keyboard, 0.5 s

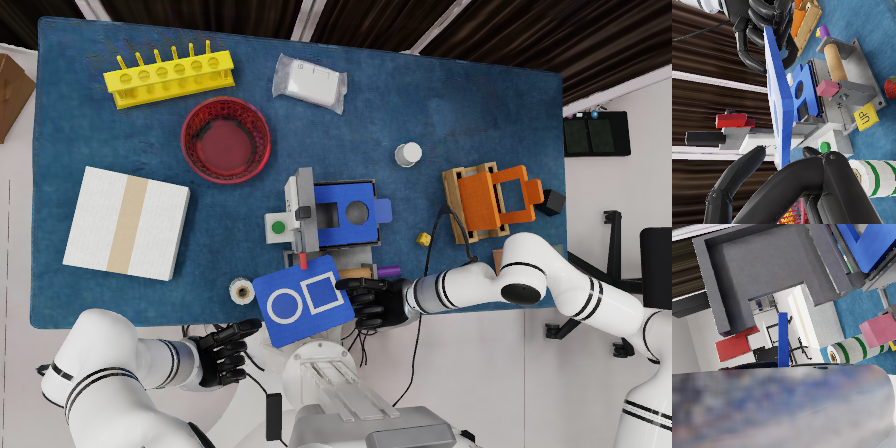R 195 748 -58, -88 23 41, 9 94 -33, 8, tips -8 101 110, -28 110 142, -26 72 85, -38 80 64, -56 81 57. L 60 739 -119, 68 30 67, -5 93 -37, 32, tips 24 95 113, 48 126 137, 41 79 83, 54 82 67, 68 86 54. Camera 949, 25 97 6, 97 -25 0

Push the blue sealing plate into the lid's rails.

R> d27 r11 s38 i1 e7 j17 x8 L> a3 r13 k9 q8 l16 z6
